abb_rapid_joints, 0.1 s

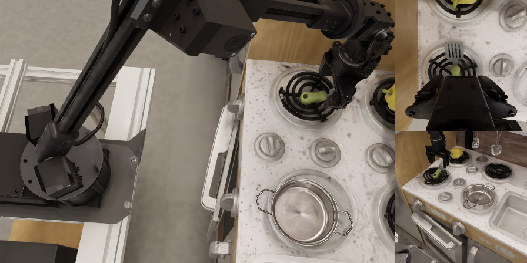R joints 25 35 -7 0 58 20, 371 171 78, 3 3 -100, 8 -100 -2, 51. Camera 177 -125 567, -2 39 -92, 100 6 0
MoveAbsJ [25.5,34.8,-6.6,0.2,57.8,20.2], vmax, fine, tool0;
g_MoveTo 50.6;

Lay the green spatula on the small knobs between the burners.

MoveAbsJ [26.1,37.6,-9.3,0.0,59.1,21.5], vmax, fine, tool0;
